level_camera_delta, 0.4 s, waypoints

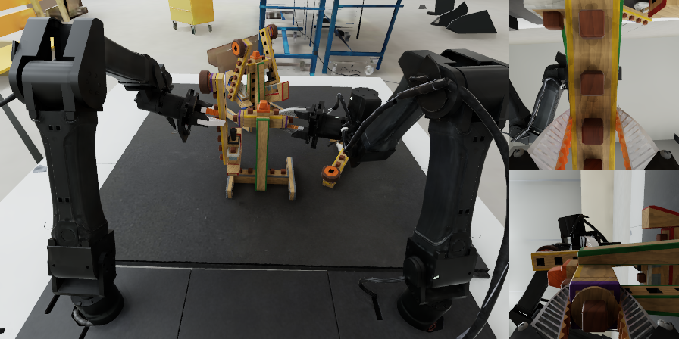R 79 349 607, -96 0 27, -1 100 0, 31. L -88 347 615, 96 27 -1, 2 -5 100, 31. Camera 557, 0 64 77, 100 -1 0

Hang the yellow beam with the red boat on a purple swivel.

R500500500500500500488 L515499500501500500489
